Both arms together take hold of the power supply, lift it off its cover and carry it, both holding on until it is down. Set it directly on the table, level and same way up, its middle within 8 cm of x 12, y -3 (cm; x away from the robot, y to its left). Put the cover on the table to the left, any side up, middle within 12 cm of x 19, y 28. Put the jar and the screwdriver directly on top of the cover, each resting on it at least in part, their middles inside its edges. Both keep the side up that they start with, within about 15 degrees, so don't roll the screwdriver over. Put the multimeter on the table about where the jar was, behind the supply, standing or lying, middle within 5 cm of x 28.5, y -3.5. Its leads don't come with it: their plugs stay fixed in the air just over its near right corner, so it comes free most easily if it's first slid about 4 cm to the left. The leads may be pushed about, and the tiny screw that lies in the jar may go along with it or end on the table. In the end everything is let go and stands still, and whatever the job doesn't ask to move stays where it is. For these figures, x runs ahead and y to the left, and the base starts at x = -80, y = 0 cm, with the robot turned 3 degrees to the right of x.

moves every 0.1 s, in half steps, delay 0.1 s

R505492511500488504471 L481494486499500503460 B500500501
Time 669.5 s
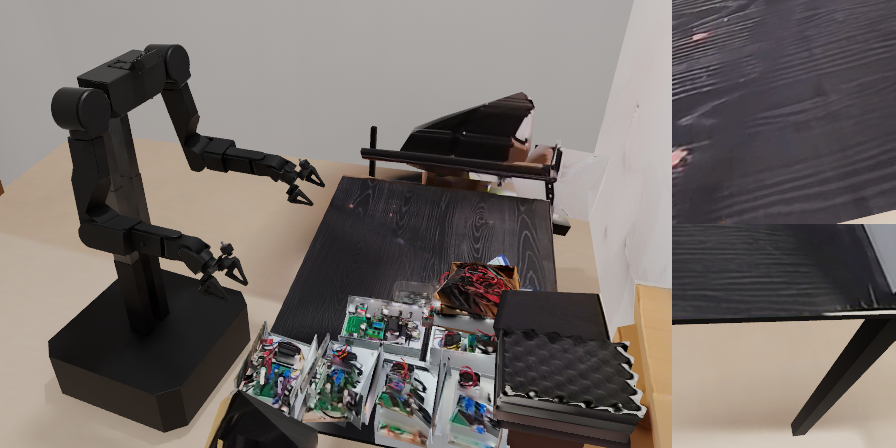C534 R427796596574553458461482410099e316772635 L482793721583550475462518409099e375772773

R512484523499474509470 L464490472496500506460
R516474523496466512482 L448478454493502503460
R520460522494464511500 L439476448493502503472
R528452525494464507500 L438476450495502504488
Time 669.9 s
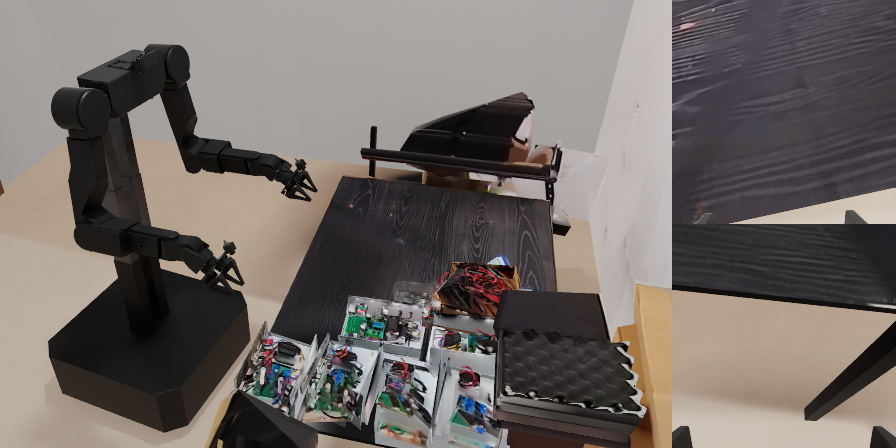C534 R427796601575561474483480403069e315769628 L475791717581554475463514408041e371773770

R529452527494464507500 L442474450493502505500
R525460529496462510500 L444472450493502503500
R524460527494462511500 L442472450493502503500
R523460523493464509500 L438474450493502505500
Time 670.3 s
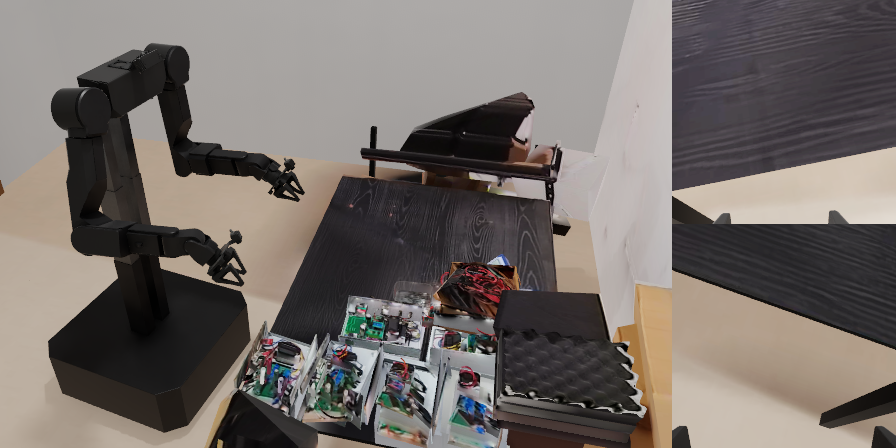C534 R431791608574567493510479403069e318765618 L464787709578557474463509408037e364775765

R523466525496464510500 L440474451495502504500
R520472526496464512500 L442472450493502503500
R520474522495466513500 L440474451493500503500e477502486
R519476518495466513500 L439476454493500505500e481500491
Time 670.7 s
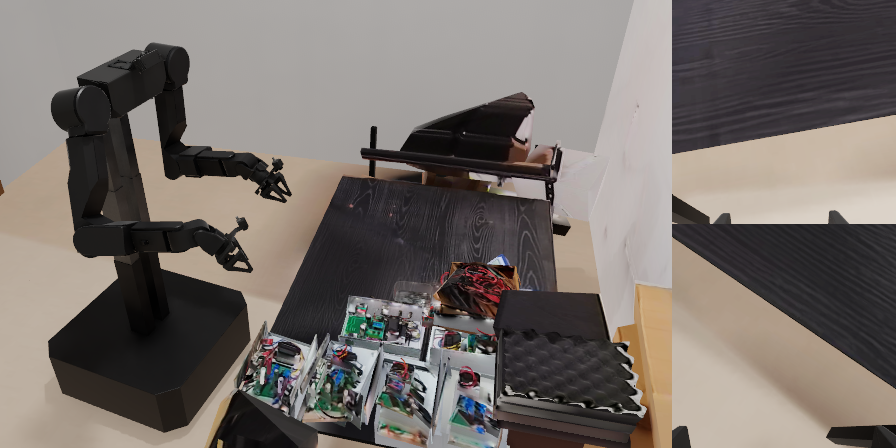C534 R434785614569572509534479408069e324760610 L455784702576559473464505407037e359776760

R519478520495464515500 L440474449495506504500
R519478518495466515500 L445474456493502505500
R520478517495466513500 L440472451492502506500
R517480519495466515500 L439474452492502506500e488500488
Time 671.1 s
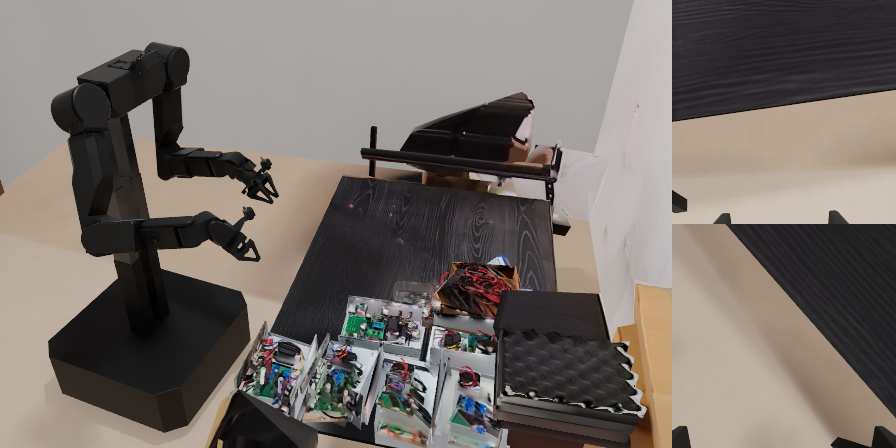C534 R437780621557578525559482421069e334753604 L445780694574562472463501407037e355776757

R517482519495466515500 L439474454493500505500e498500494
R518480516495466515500 L443474452496504502500
R519480518496468517500 L445476458495502504500
R522480521495468515500 L439478454492502508500e490500480
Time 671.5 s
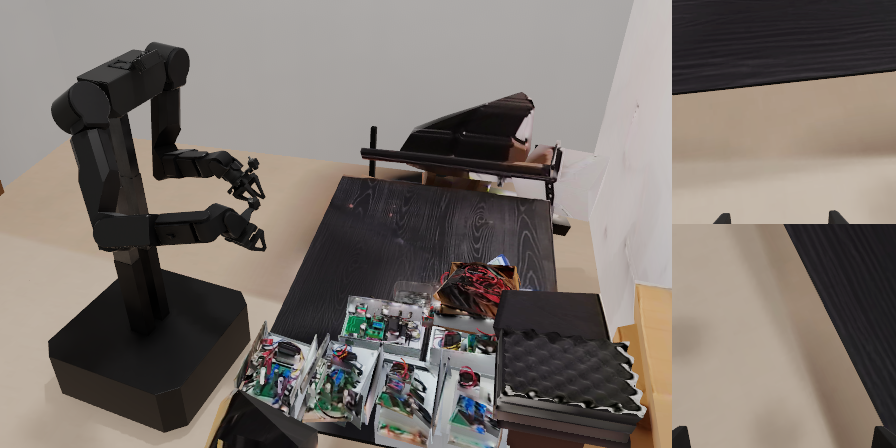C534 R438776626541584536578488439069e345745599 L435776686571564471465497407037e353776753

R521482524497468514500 L441476453492502506500e504500488
R517490521499478509500 L465480469
R515494515499484507500 L476482480497502499500
R509494516498482510500 L474482480e519500499
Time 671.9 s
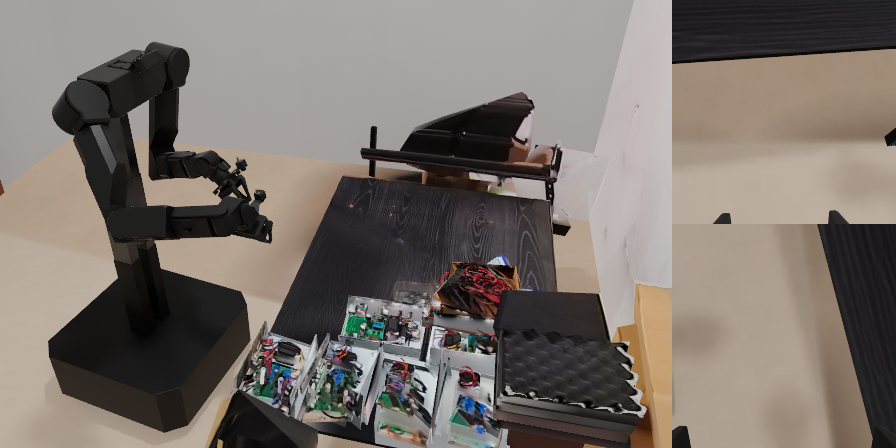C534 R441773629527587542590494456069e358735597 L426774680569566469465492407037e352776749

R513488521498480510500e548446491 L469480472494502502500e528500499
R519482518498484505500e544446490 L478480473497506497500
R508492503495492504500 L497488493
R504498500499494503500 L491492493e526500506
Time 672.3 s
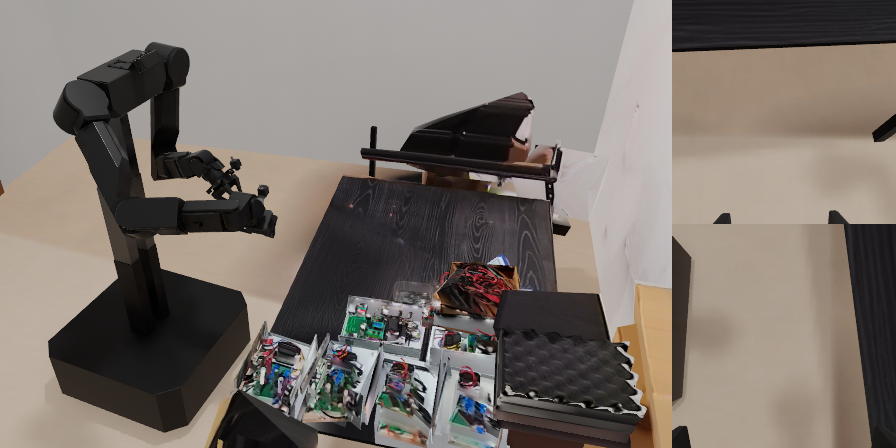C534 R443771633519588544594497466069e363729596 L421772676567567467466489407037e354776748

R502498506500492504500 L487492490e531500507
R507494506500492504500e523468497 L490488487500506496500
R512488508498490501500e527464497 L492492490
R510488504494490502500 L487494490
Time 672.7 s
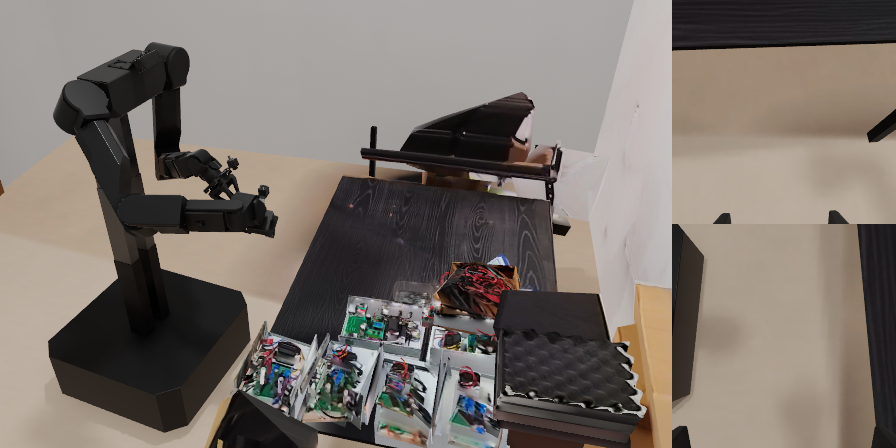C534 R442771634515588545595500470069e366726596 L419770674567567467466488407037e358776749

R508492503497494503500 L487494490500500500500e521500498
R507496506 L489494489e522500500
R507496506 L500492489500504496500
R506494504 L504500500
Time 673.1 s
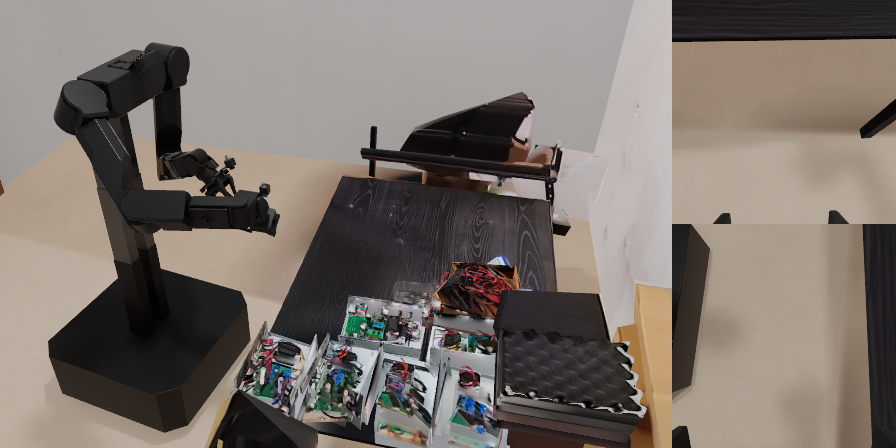C534 R443771634512589545596501473069e368723596 L417769672566567466466486407037e359776748

R506494504
R506494504
R504494505
R502498504
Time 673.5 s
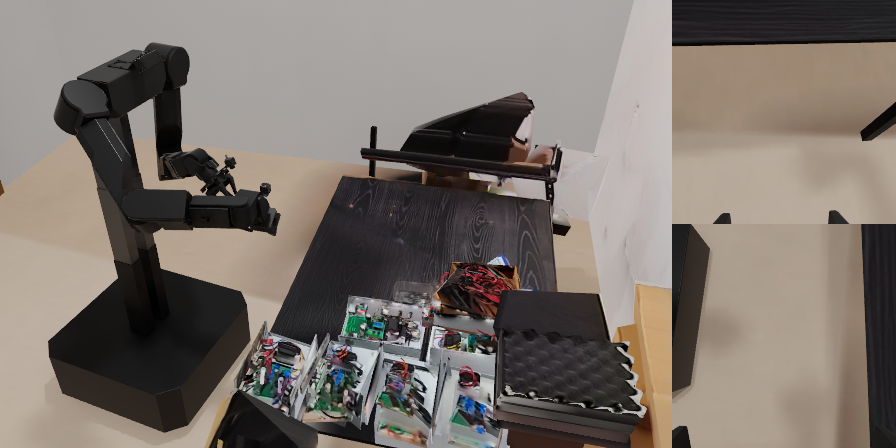C534 R443770634512589545596501474069e369723596 L417769673566567466466486407037e360776748

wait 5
B505498500
B509496500
B514495500
B518493500
B520492500
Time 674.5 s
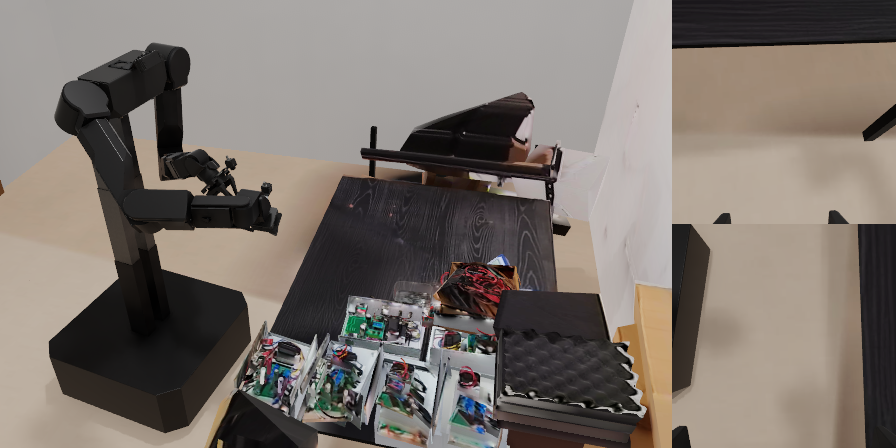C534 R444770634512589545597501474069e370722595 L418769672566567466466487407037e361776747

B520492500
B520491500
B520491500
B520491500
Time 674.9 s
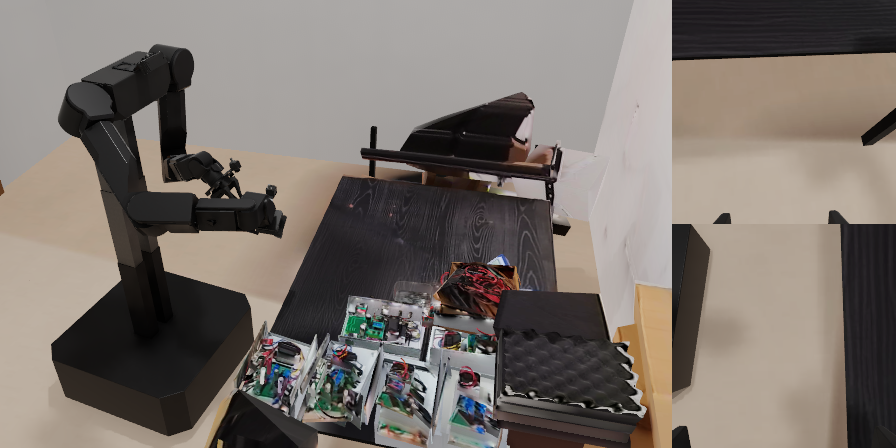C534 R449770630512589545597501474069e374722591 L422769668566567466466487407037e365776743

B520491500
B519492500
B519492500
B519492500
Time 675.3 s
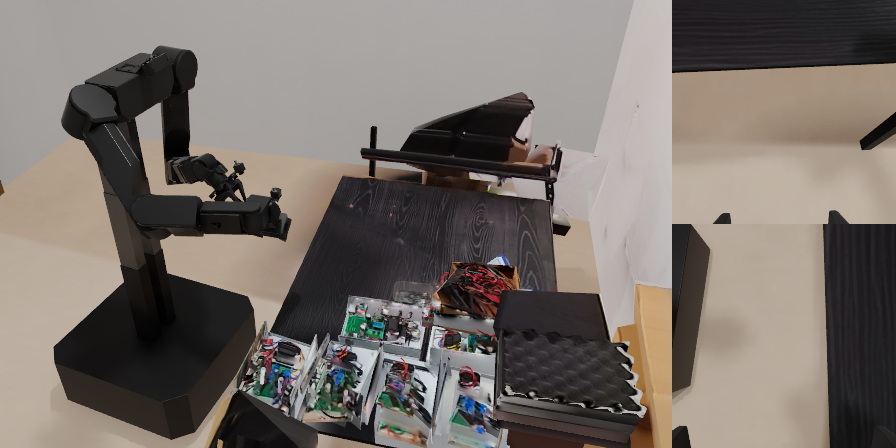C534 R452770626512589545597501474069e378722588 L426769664566567466466487407037e369776740

B519492500
B520491500
B520491500
B520491500
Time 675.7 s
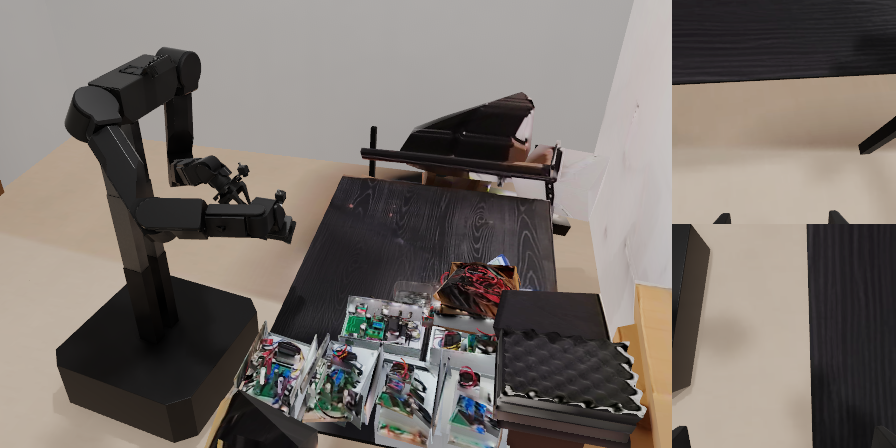C534 R455770623512589545597501474069e381722585 L429769661566567466466487407037e372776737

B520491500
B520492500
B520492500
B520492500
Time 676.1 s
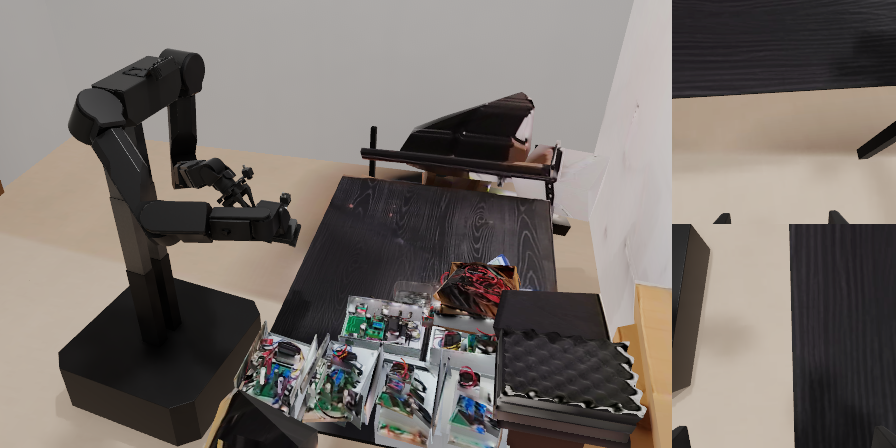C534 R459770619512589545597501474069e385722581 L433769657566567466466487407037e375776733

B520492500
B519491500
B519491500
B519491500
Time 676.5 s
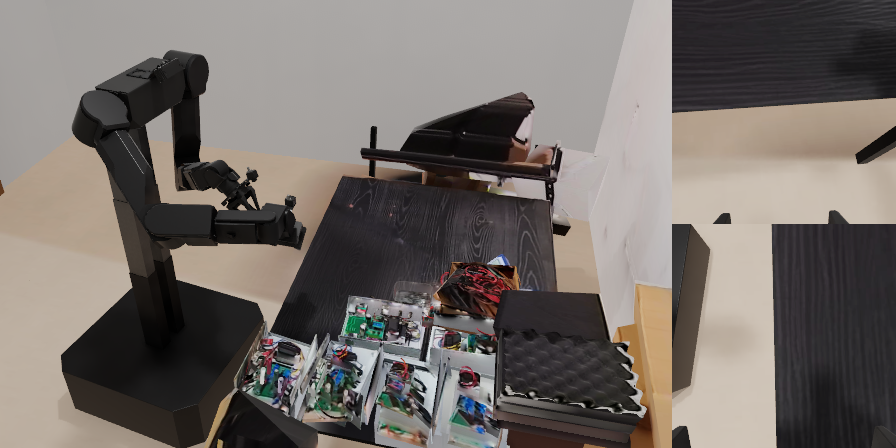C534 R463770615512589545597501474069e389722577 L437769653566567466466487407037e380776729

B520491500
B520492500
B520492500
B520492500
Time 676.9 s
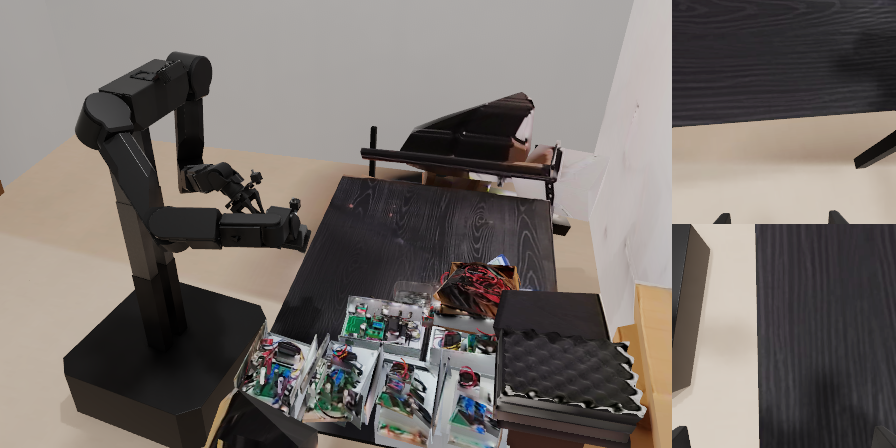C534 R466770612512589545597501474069e392722574 L440769650566567466466487407037e383776726

B520492500
B520491500
B520491500
B519491500
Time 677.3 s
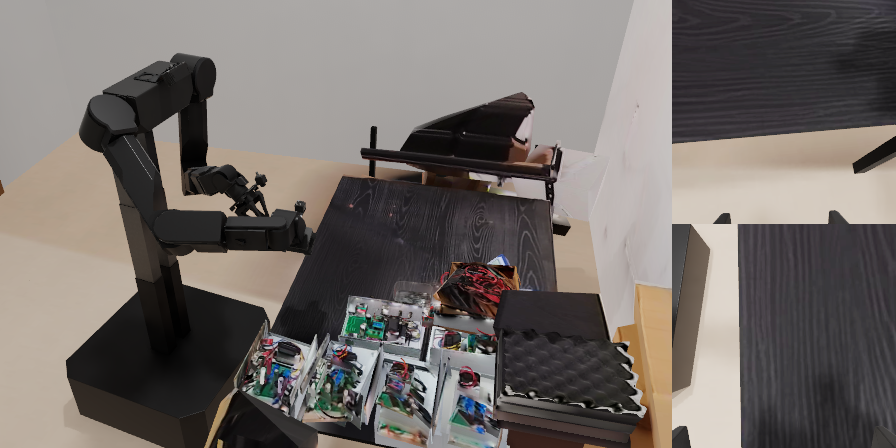C534 R470770609512589545597501474069e396722570 L444769647566567466466487407037e386776722

B519491500
B519492500
B520492500
B520492500
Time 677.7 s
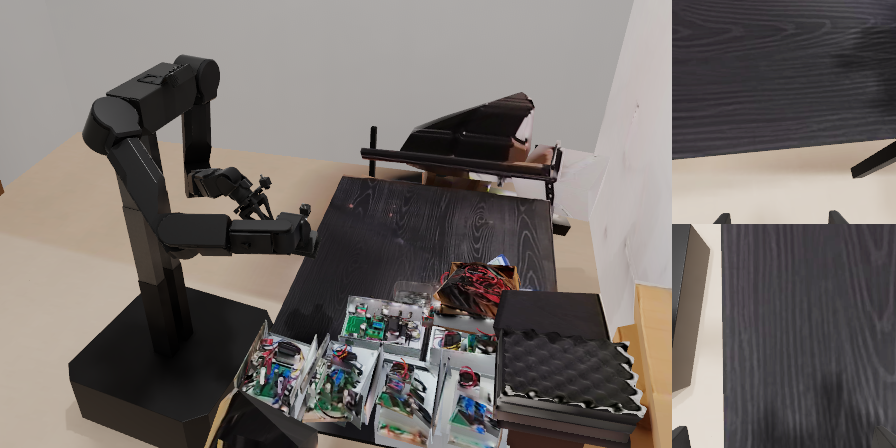C534 R473770605512589545597501474069e399722567 L447769643566567466466487407037e390776719

B520492500
B520491500
B520491500
B520491500
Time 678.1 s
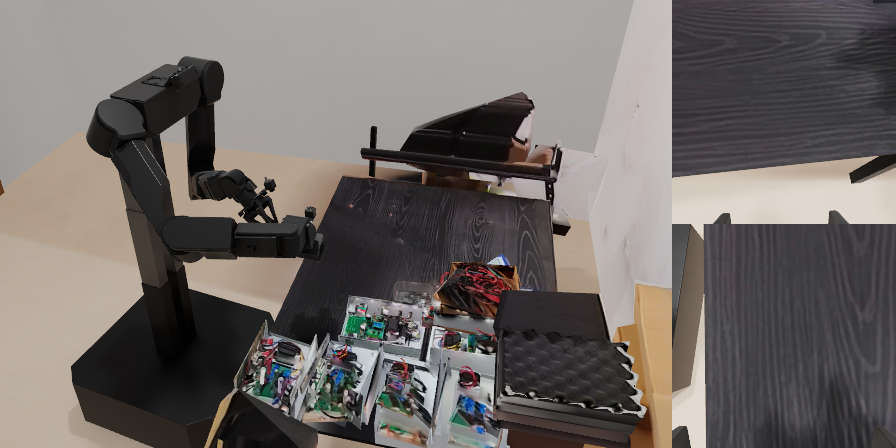C534 R477770601512589545597501474069e403722563 L451769639566567466466487407037e394776715

B520491500
B519492500
B519492500
B519492500
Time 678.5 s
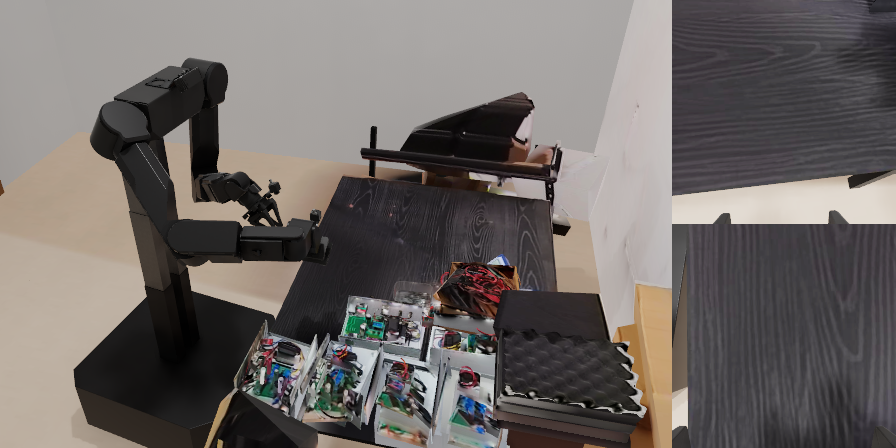C534 R481770598512589545597501474069e406722560 L454769636566567466466487407037e397776712

B519492500
B520491500
B520491500
B520491500
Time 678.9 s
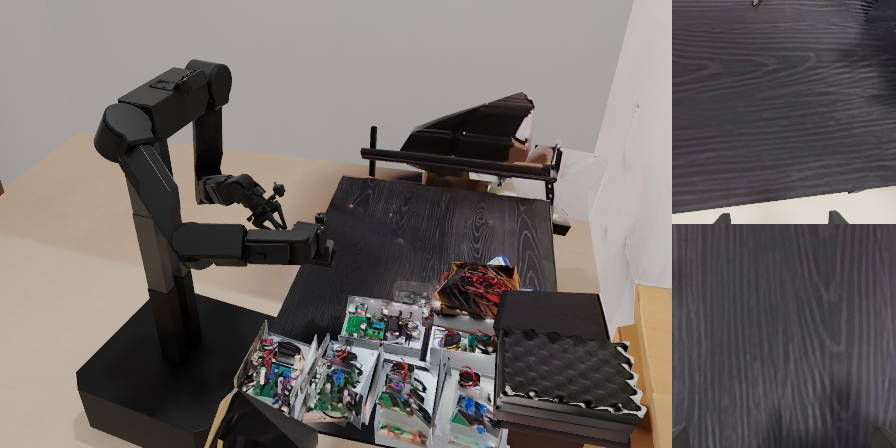C534 R484770595512589545597501474069e410722556 L458769633566567466466487407037e401776708

B520491500
B520492500
B520492500
B520492500
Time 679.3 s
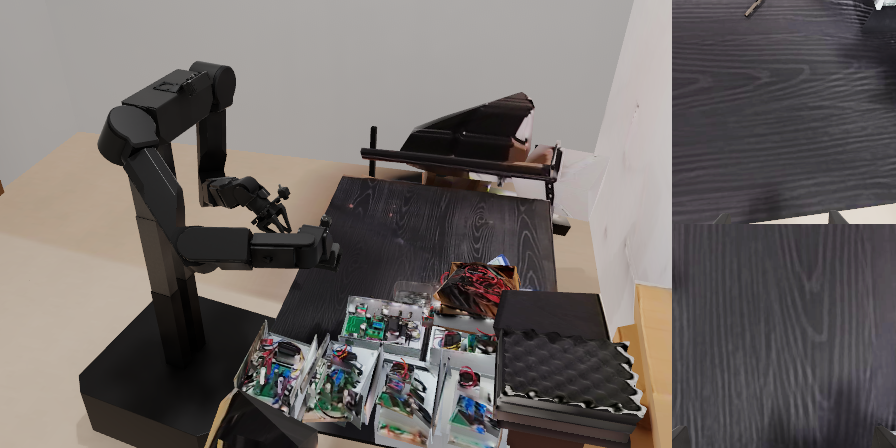C534 R488770591512589545597501474069e414722553 L462769629566567466466487407037e404776704

B520492500
B519491500
B519491500
B519491500
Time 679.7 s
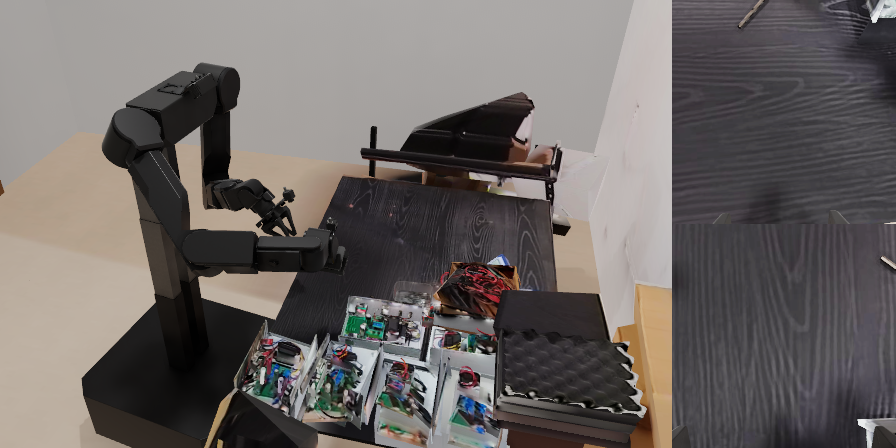C534 R492770587512589545597501474069e417722549 L465769625566567466466487407037e408776701

B520491500
B520492500
B520492500
B520492500
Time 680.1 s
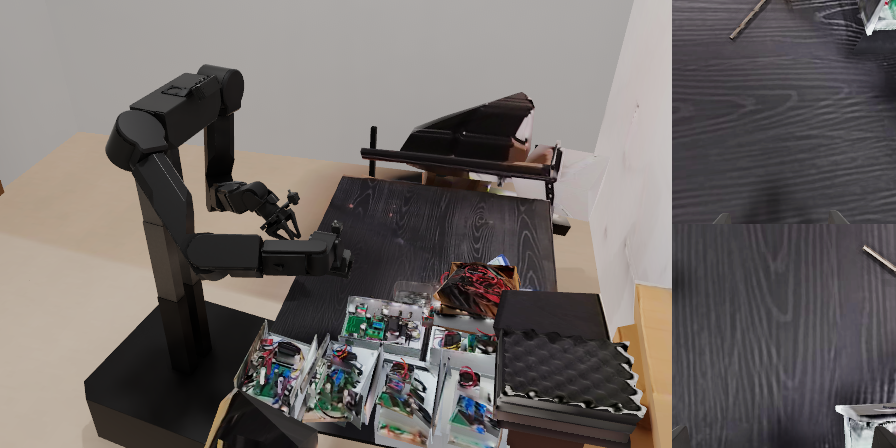C534 R496770583512589545597501474069e421722545 L469769621566567466466487407037e412776697

B520491500
B520491500
B520491500
B520491500
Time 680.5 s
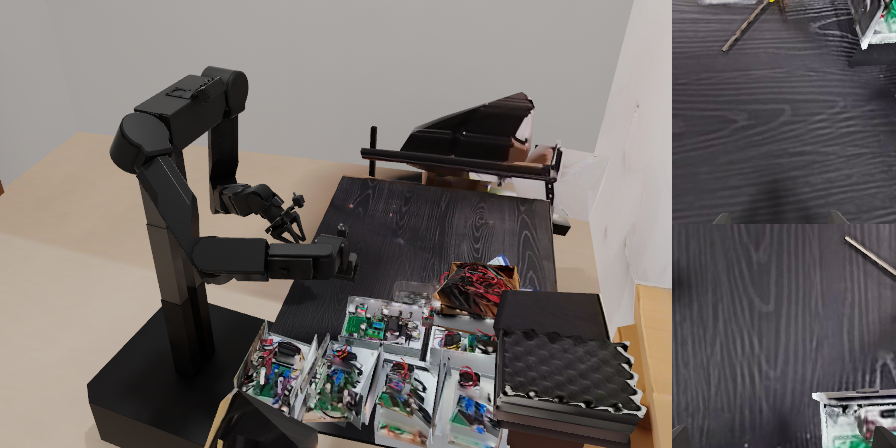C534 R499770580512589545597501474069e424722542 L472769618566567466466487407037e415776694

B519492500
B519492500
B519492500
B519492500
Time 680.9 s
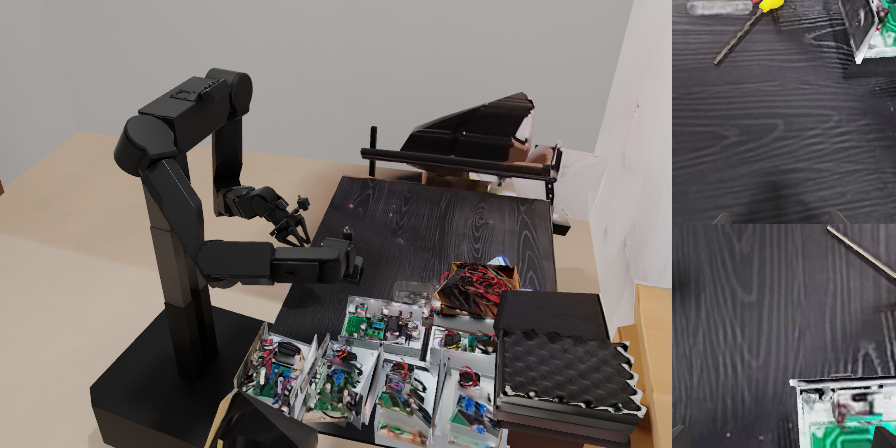C534 R502770577512589545597501474069e428722538 L476769615566567466466487407037e419776690

B520491500
B520491500
B520491500
B520491500
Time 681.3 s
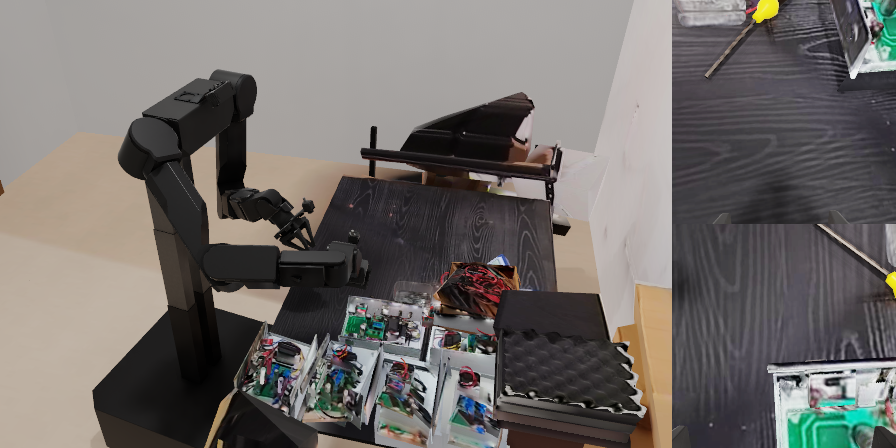C534 R506770573512589545597501474069e432722535 L480769611566567466466487407037e422776687

B520492500
B520492500
B520492500
B520492500
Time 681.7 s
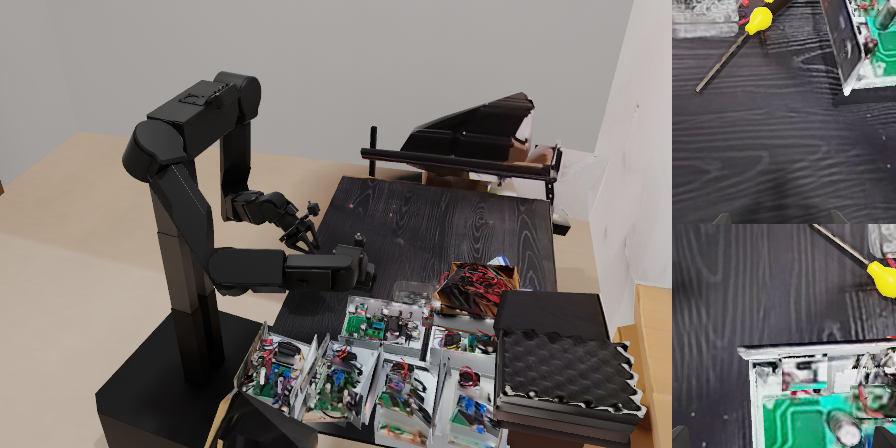C534 R510770569512589545597501474069e436722531 L484769607566567466466487407037e426776683

B520491500
B519491500
B519491500
B519491500
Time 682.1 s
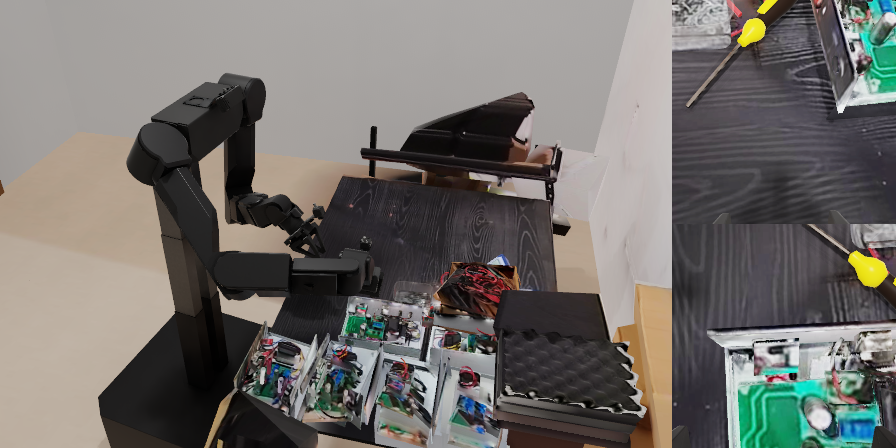C534 R514770565512589545597501474069e439722527 L487769603566567466466487407037e430776679

B520492500
B520492500
B520492500
B520492500
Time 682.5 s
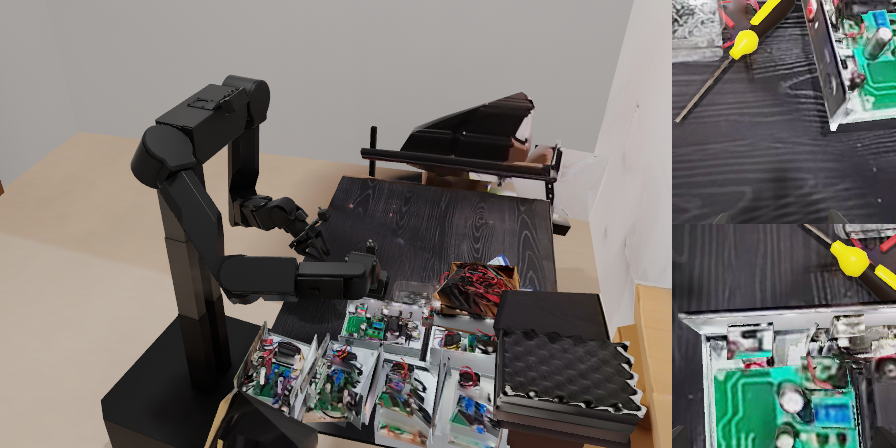C534 R517770562512589545597501474069e443722524 L491769600566567466466487407037e434776675

B520491500
B520491500
B520491500
B520491500
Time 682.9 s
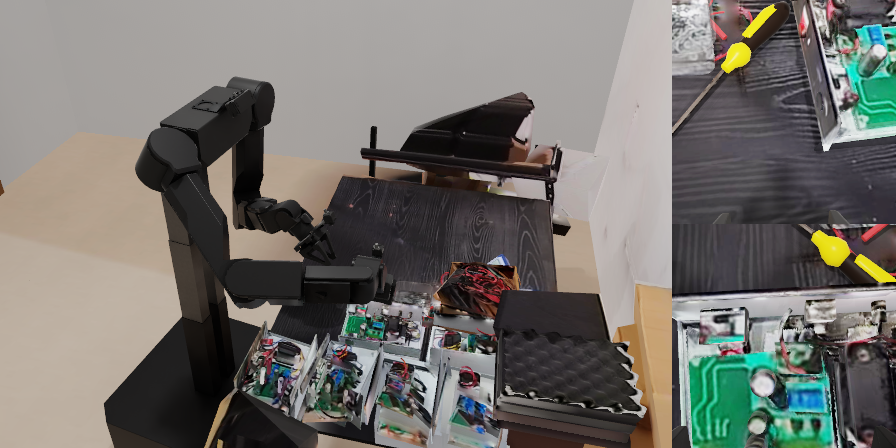C534 R520770559512589545597501474069e446722520 L494769597566567466466487407037e437776672

B519492500
B519492500
B519492500
B519492500
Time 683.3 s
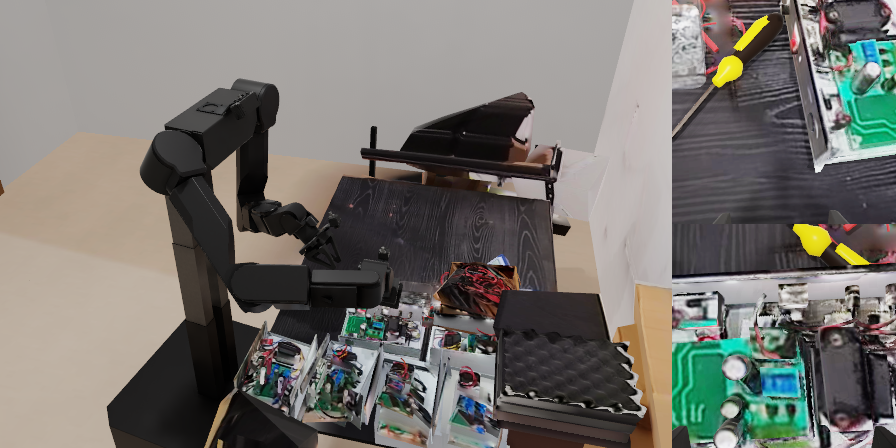C534 R524770555512589545597501474069e450722517 L498769593566567466466487407037e440776669

B520491500
B520491500
B520491500
B520491500
